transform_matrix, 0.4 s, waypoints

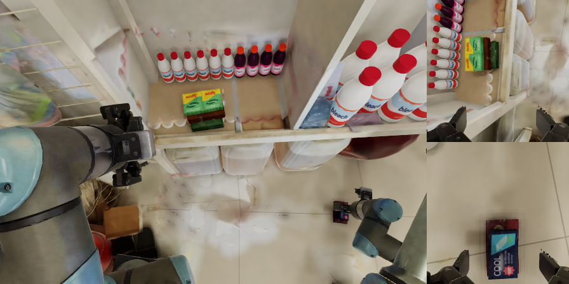R 344 -385 86, 10 -1 -100, -10 -99 0, 87. L 339 318 774, 44 -1 -90, -88 -22 -43, 88. Camera 177 108 1241, 35 11 -93, 12 -99 -7
right matrix: 0.990 -0.101 0.096 0.344 -0.101 -0.995 -0.013 -0.385 0.097 0.004 -0.995 0.086; gripper: 0.087
left matrix: 0.189 -0.876 0.444 0.339 -0.976 -0.216 -0.010 0.318 0.105 -0.432 -0.896 0.774; gripper: 0.088

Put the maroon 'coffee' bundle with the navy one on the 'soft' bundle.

right matrix: 0.992 -0.085 0.096 0.343 -0.084 -0.996 -0.012 -0.385 0.097 0.003 -0.995 0.012; gripper: 0.088
left matrix: 0.189 -0.876 0.444 0.339 -0.976 -0.216 -0.010 0.318 0.105 -0.431 -0.896 0.774
